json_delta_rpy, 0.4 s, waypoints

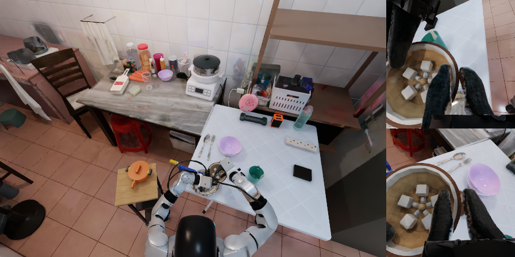R 379 -132 214, 77 34 -53, 53 -81 25, 14. L 304 -97 184, 7 -91 -40, -88 14 -46, 9. Camera -66 -7 1034, 65 4 -76, 4 -100 -2

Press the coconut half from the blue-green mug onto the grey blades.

{"right": {"position": {"x": -23.4, "y": -15.0, "z": 28.0}, "rotation": {"roll": 4.2, "pitch": -1.0, "yaw": -0.5}, "grip": 0.39}, "left": {"position": {"x": 0.0, "y": 0.0, "z": -2.0}, "rotation": {"roll": -0.2, "pitch": 0.1, "yaw": -0.3}, "grip": 0.00}}
